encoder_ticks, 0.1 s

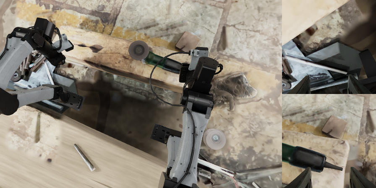R joints 4 65 56 -38 -7 -8, 322 -263 209, 67 18 -72, 26 -96 0, 45. L joints 8 73 53 -71 -8 36, 182 357 106, -5 13 -99, -49 -87 -9, 44. Camera 93 -202 872, 7 14 -99, 34 -93 -10
2098,2791,2684,1620,1964,1958,45,2134,2882,2646,1237,1958,2460,44

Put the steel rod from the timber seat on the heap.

2098,2791,2684,1620,1964,1958,44,2004,2833,2641,1148,1968,2371,44
